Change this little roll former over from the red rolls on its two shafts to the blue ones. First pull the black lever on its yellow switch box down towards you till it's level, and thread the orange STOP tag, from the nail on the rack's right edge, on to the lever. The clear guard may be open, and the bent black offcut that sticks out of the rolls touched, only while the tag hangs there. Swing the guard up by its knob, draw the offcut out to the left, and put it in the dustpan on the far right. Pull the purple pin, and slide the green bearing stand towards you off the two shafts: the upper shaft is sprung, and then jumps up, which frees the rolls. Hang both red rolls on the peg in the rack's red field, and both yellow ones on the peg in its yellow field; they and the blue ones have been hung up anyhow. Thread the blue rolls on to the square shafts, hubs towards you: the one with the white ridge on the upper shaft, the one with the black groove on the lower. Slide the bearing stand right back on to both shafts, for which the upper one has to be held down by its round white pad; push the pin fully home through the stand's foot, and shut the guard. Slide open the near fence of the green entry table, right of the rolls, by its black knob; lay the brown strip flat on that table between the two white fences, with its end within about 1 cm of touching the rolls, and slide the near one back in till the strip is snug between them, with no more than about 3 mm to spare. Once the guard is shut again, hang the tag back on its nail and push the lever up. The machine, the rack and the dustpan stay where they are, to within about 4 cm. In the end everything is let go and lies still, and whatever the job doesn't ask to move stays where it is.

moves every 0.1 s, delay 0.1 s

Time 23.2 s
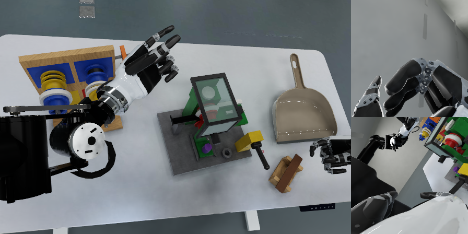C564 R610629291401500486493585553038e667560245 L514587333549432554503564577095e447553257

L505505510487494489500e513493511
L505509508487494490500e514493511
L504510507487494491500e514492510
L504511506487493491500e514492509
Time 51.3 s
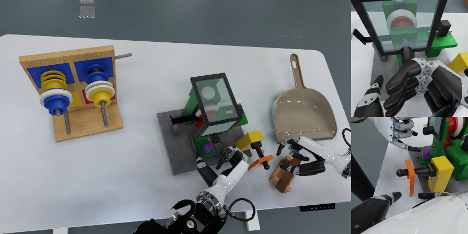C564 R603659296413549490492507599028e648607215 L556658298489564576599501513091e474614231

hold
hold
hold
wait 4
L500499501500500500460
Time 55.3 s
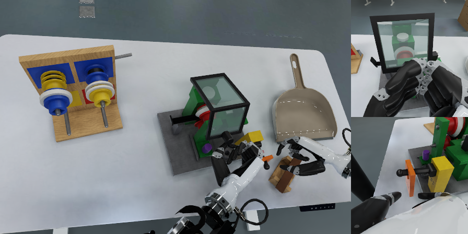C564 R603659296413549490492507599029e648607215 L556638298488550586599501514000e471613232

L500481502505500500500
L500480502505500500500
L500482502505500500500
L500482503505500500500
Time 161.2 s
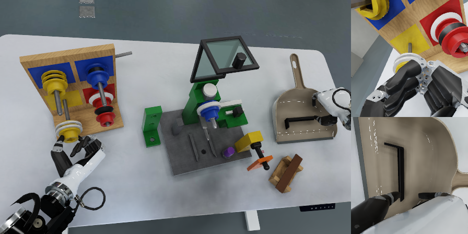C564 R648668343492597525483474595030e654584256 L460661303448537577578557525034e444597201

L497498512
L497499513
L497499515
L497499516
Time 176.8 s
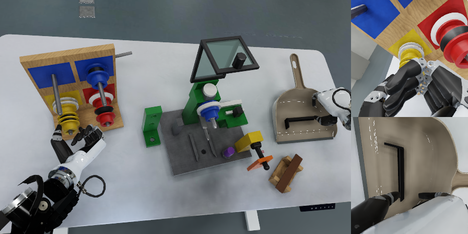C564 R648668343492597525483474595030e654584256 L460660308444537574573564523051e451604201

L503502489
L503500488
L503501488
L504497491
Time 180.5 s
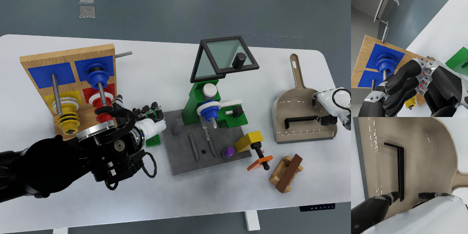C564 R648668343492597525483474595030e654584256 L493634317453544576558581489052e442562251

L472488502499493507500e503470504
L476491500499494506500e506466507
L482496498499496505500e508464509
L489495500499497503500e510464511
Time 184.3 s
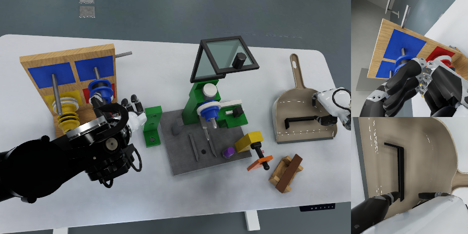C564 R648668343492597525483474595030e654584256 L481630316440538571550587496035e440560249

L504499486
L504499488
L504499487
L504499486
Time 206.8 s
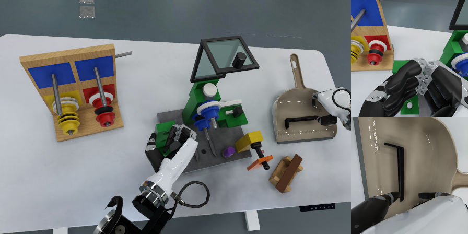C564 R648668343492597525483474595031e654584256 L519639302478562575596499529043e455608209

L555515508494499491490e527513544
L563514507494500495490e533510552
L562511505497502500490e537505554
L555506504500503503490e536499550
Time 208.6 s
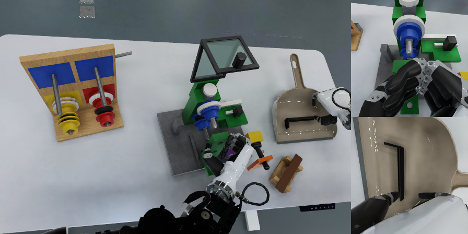C564 R647668343493597525481474595031e654584257 L555651302481571568596500527043e476611239

R445479522506480495500e490491518
R431472523508476493500e486486522
R421467521510472491500e483482526
R415463517511468489500e480477527
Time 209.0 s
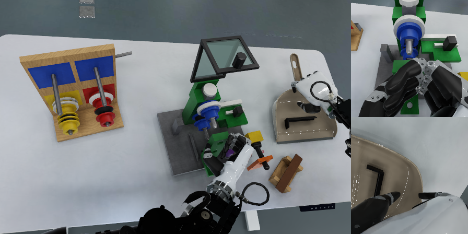C564 R624659351494595531452470582031e649579264 L555651302481571568596500527043e476611239

R415460510512466488500e478472527
R419459502512465487500e477467525
R427462494513466485500e476464522
R438465488513467484500e476462518
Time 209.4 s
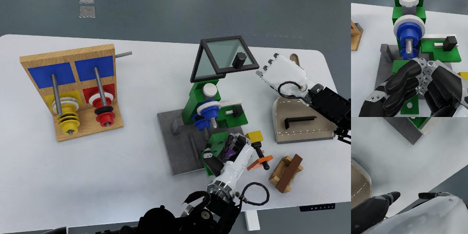C564 R592645353494590544414473543031e641568274 L555651302481571568596500527043e476611239

R450470483511468483500e477461514
R464474483510472484500e478461510
R476478483509476484500e479463506
R485482485508479485500e482467503
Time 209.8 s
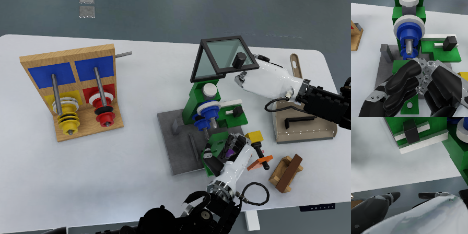C564 R574635346494584554400493499031e632553279 L555651302481571568596500527043e476611239

R492486488506484488500e485473500
R497490492505489491500e489481499
R497493495503493494500e497490498
R497497497501496498500e508500498
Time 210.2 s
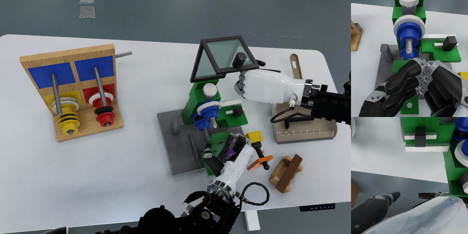C564 R572630342495580559402509481031e624542280 L555651302481571568596500527043e476611239

R498499498e513506498
Re516507498
Re517507498
Re517508498
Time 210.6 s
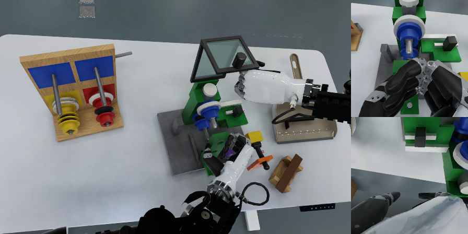C564 R572629341495580560403511477031e622540280 L555651302481571568596501527043e476611239

Re517508498
R495500499500500500469
R490501497500500500469
R487501496500500500495
R487501496e485496502
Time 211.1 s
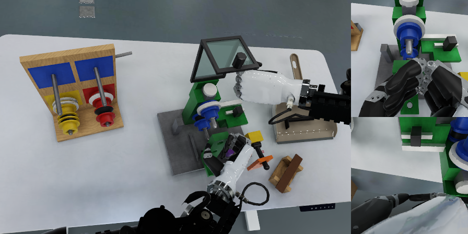C564 R569630340495580560403511478000e620540280 L555651302481571568596501527043e476611239

R487500496e483496501
R487501495
R488501496
R487501496
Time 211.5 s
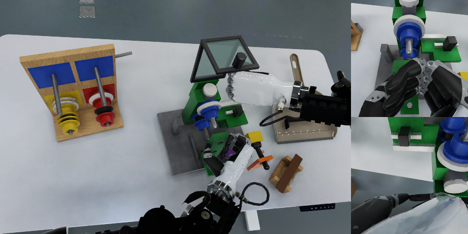C564 R564630339495580560403511478000e615539281 L555651302481571568596501527043e476611239

R487500496
R487501495
R488501496e487498500
R488501495e486498500
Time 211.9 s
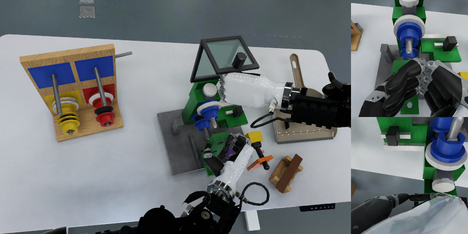C564 R559630338495580560403511478000e612539281 L555651302481571568596501527043e476611239

R487501495
R487501496
R487501496
R488500496
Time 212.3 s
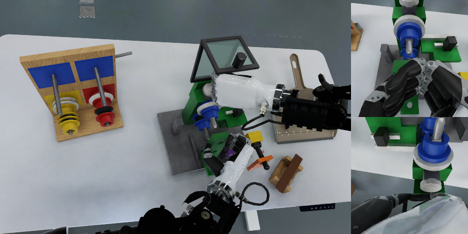C564 R554630336495580560403511478000e608539281 L555651302481571568596501527043e476611239

R488500496
R488501496
R488501496
R488501496
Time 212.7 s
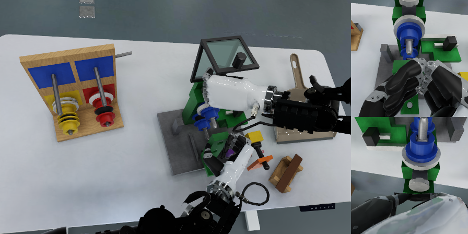C564 R549630335495580560403511478000e605539281 L555651302481571568596501527043e476611239

R492505498
R496509500e503511503
R498512500e505513504
R500511500
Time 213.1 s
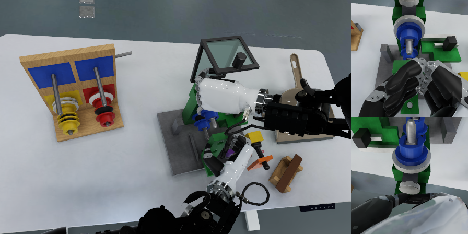C564 R546632334495580560403511477000e604542282 L555651302481571568596501527043e476611239

R501508500
R500507500
R500507500
R500508500
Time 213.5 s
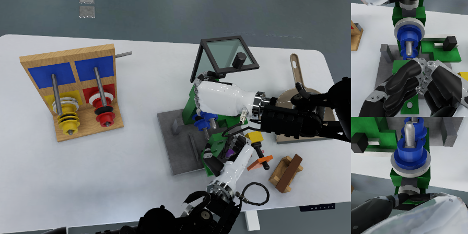C564 R546635334495580560403511477000e604544282 L555651302481571568596501527043e476611239

R500506500
R501506500
R501506500
R501504500
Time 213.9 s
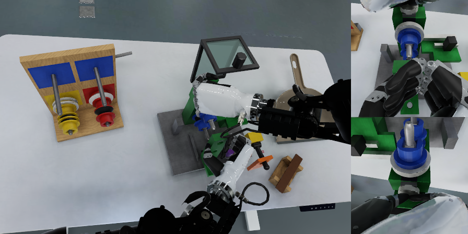C564 R546637334495580560403511477000e604546283 L555651302481571568596501527043e476611239

R501502500
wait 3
L500503500
L500507500501500501490
L500509500
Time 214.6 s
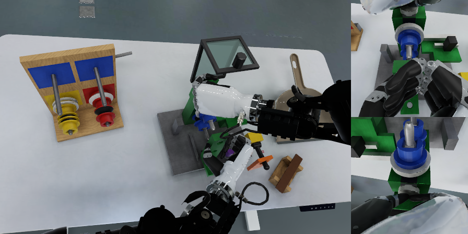C564 R546638334495580560403511477000e604547283 L555652302480570568596501527043e476612238

L500510499500500501490e505508484
L499507501507500503490e507511479
L499509499511500504490
L499506503506500502490
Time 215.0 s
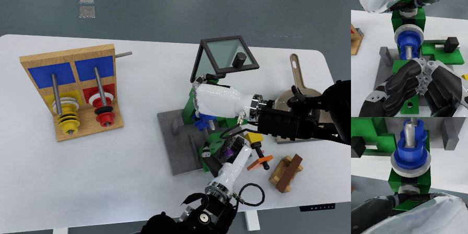C564 R546638334495580560403511477000e604547283 L554654304478563574596502527043e478614234

L498503506
L498501509e501502496
L497501510e502502495
L497502507
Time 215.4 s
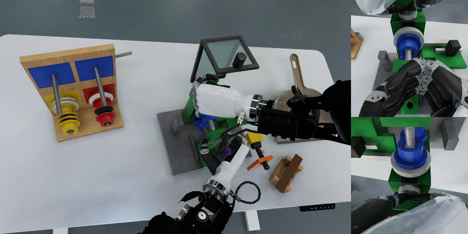C564 R546638334495580560403511477000e604547283 L554655307477561576596502527043e479615233

L497501507
L497500509
L497500510
L497500511
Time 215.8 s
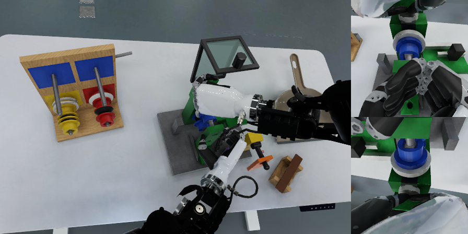C564 R546638334495580560403511477000e604547283 L553655310477561576596502527043e480614233

L497500511
L497499508
L498499505e502501497
L499500503e502502496
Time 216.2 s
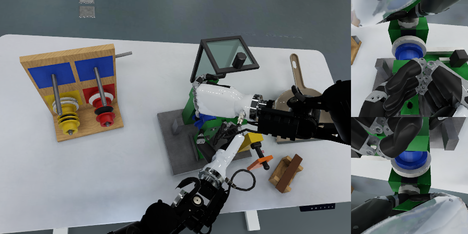C564 R546638334495580560403511477000e604547283 L552655314478561576596502527043e480614235

hold
R500494500
R500488500
R499483501
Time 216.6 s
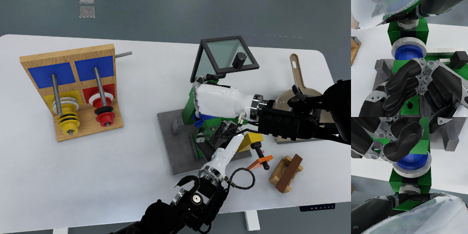C564 R546637334495580560403511477000e604546283 L551655314477561576596502527043e480614234

R498483501
R503487502
R509491504
R513494505
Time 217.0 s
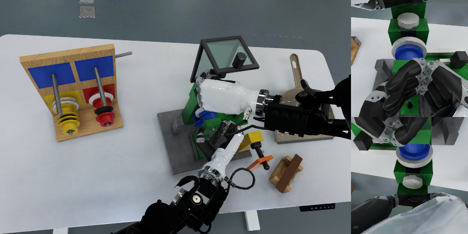C564 R548633334495580560403511477000e605542282 L551655314477561576596502527043e480614234

R512495504
R511494504
R509494504
R508495504
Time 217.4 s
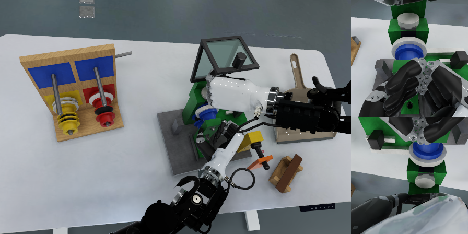C564 R553632335495580560403511477000e609541282 L551655314477561576596502527043e480614234

R507495503
R505496502
R504496502500500500538
R504496502500500500538
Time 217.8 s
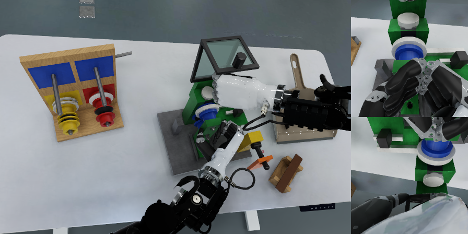C564 R556631336496580560403512478007e611540281 L551655314477561576596502527043e480614234

R504496502501500501522
R504497502501499501506e497496499
R504497502e496496499
R502496502
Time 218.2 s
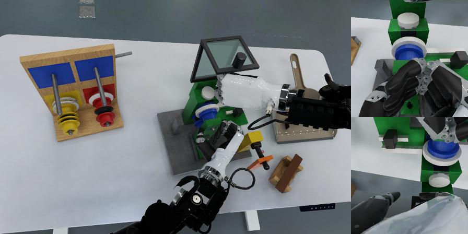C564 R559631337496580560403512477033e611539281 L551655314477561576596502527043e480614234

R501496502
R501496502
R501496502
R501496502
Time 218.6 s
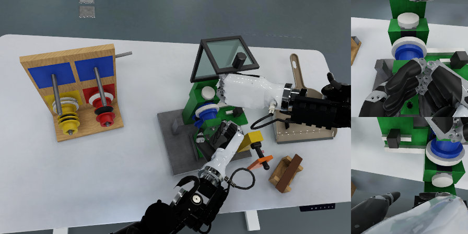C564 R560630337496580560403512477033e611539281 L551655314477561576596502527043e480614234

R502496502
R501496502
R501497502
R501497502
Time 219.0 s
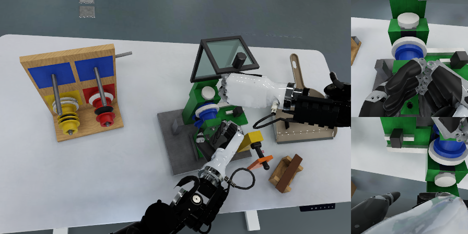C564 R561630338496580560403512477033e612538281 L551655314477561576596502527043e480614234

R501496502
R501496502
R501497502
R501497502
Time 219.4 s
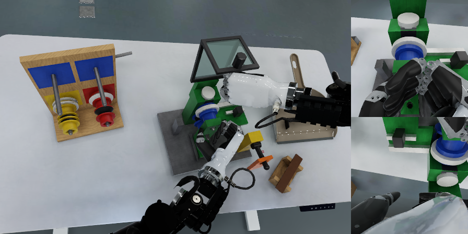C564 R562630338496580560403512477033e612538281 L551655314477561576596502527043e480614234

R501496502
R501497502
R500497502
R499497502
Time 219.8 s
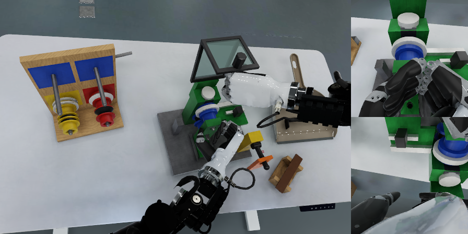C564 R563630338496580560403512477033e613538281 L551655314477561576596502527043e480614234

R498497501
R498497501
R498497501
R499498501
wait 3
L500500500500500500527
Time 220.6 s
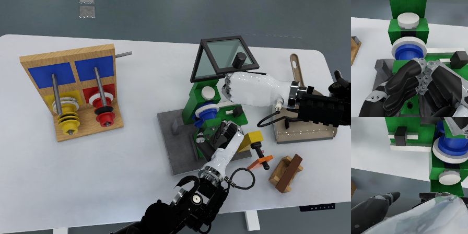C564 R563629338495580560403511477033e613538281 L551655314477561576596502527043e480614234

L500500500500500500527
L500500500500500500514
hold
hold
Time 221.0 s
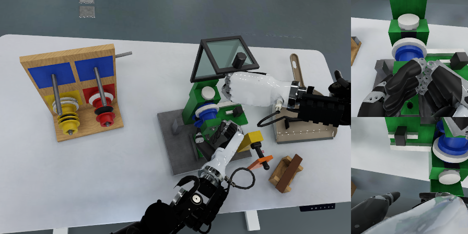C564 R563629339495580560403511477033e613538281 L551655314477561576596502527059e480614234

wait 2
L501497495
L503494490
L502496493
L501496493
L501493490
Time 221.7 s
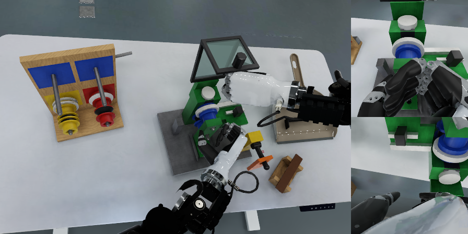C564 R563629339495580560403511477033e613538281 L552653312478561576596502527059e480615233

L501495492
L500495493
L501492492
L502490490
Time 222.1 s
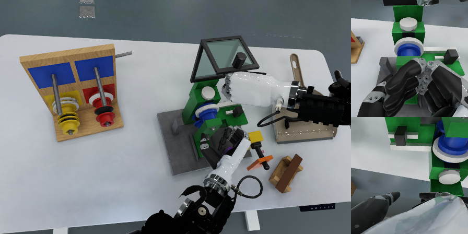C564 R563629339495580560403511477033e613538281 L553650308477561576596502527059e479615232

L501492492
L500497496
hold
hold
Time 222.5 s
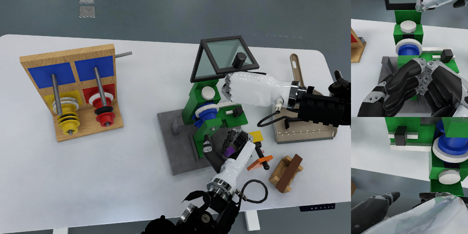C564 R563629339495580560403511477033e613538281 L554647306478561576596502527059e478615232

hold
R498504496496506505500
R496509493493511510500
R497513490491512510500
R499513490491512510500
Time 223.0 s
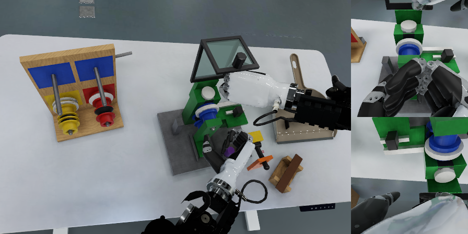C564 R562631337493583556401501487033e614540281 L554647306477561576596502527059e478615232

R501510491491512510500
R503510492491513509500
R503508493491513509500e520513500
R504508492491513508500e523514499
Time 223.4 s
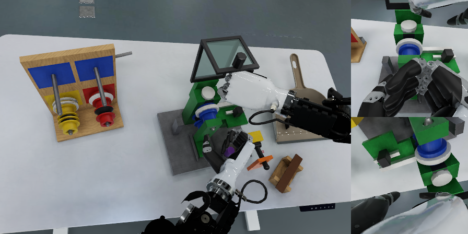C564 R562634335490588547401486506033e618544282 L554647306477561576596502527059e478615232

R509508494490514508500
R509508494490513508500
R509506495490513508500
R508505496490514508500
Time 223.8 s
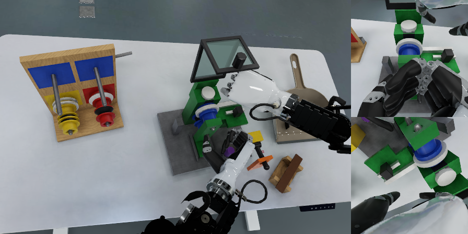C564 R565637333488592537407477528033e625548281 L554647306477561576596502527059e478615232

R509505498490514507500e516509496
R510506498490513507500e517510496
R512506498489513507500
R511505499489513506500
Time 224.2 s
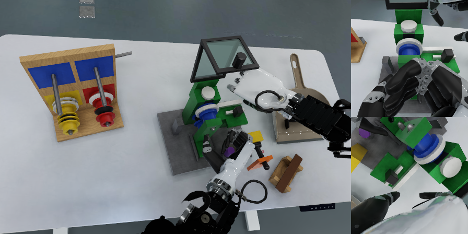C564 R569638333484595526418472550033e630551280 L554647306477561576596502527059e478615232

R510504500489513507500
R510504500489512507500
R510504500489512507500
R509504501489512507500
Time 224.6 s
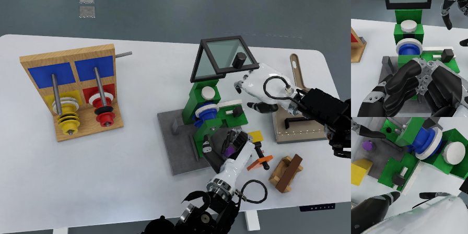C564 R573640332477596514432474568033e633552279 L554647306477561576596502527059e478615232

R509504500488511507500
R508504500488511508500
R507503499488510509500
R506503498488510509500
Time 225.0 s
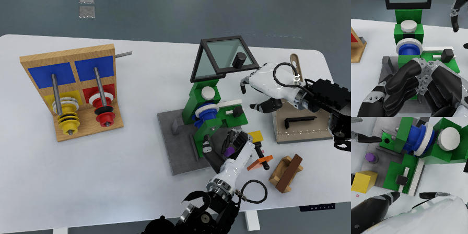C564 R575641333467594502447480583033e637553277 L554647306477561576596502527059e478615232

R506502498488510509500
R505501497488509510500
R505500497488508510500
R506499497488508511500
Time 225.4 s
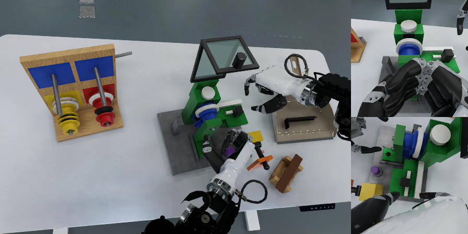C564 R577641331453588491461489592033e640555276 L554647306477561576596502527059e478615232

R505497497488508512500
R506497497489508511500
R504498498494505506500
R502500499
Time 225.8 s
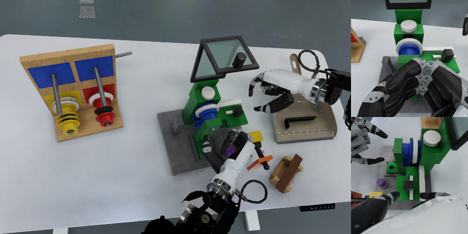C564 R579640331439578484473499596033e644557274 L554647306477561576596502527059e478615232

hold
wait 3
L503502499499502500500e499499502
L510508498498507501500e499497506
L518514497496512501500e498495513
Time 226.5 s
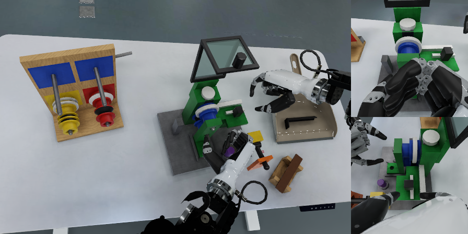C564 R579640330438577484474499596033e644557273 L554648305478561576597502526060e478615232

L522520497494516501500e498492519
L523521497493519501500e498489523
L519521497493519502500e498487525
L515519497492519501500e498486525
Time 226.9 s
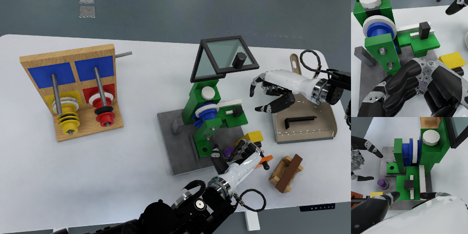C564 R579640330438577484474499596033e644557273 L565658301498570571600504499060e477611239

L511515498492517500500e498485524
L505510501494514500500e499485522
L502505503495512499500e499486519
L500503503495508499500e499487516
